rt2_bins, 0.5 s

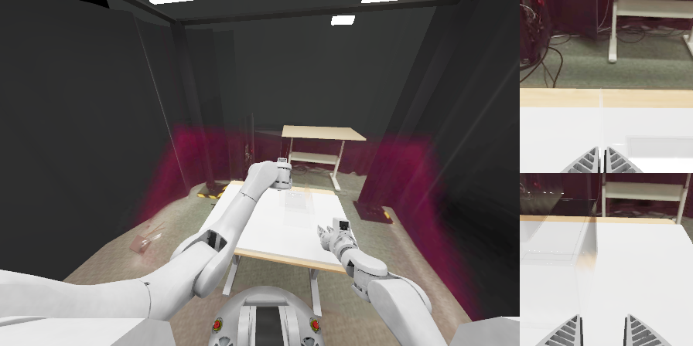R 360 -268 90, 85 -9 -52, -11 -99 -1, 34. L 554 -83 207, 77 -14 -62, -18 -98 0, 3. Base. Camera -117 27 664, 87 0 -50, 0 -100 0

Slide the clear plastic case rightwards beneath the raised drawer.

0 119 118 130 128 125 137 179 131 94 130 128 127 124 255 128 128 128
